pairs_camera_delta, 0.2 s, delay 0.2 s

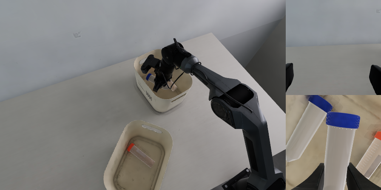R 80 -55 819, -9 40 91, 48 -79 39, 29. L -251 331 373, -46 -72 53, 89 -33 31, 99. Camera 754, 0 -50 -86

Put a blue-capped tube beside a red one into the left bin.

R: position x=-4 y=+5 z=-136 rotation rx=+0.5 ry=-5.7 rz=+13.2 grip=-29 | L: position x=+0 y=+0 z=+0
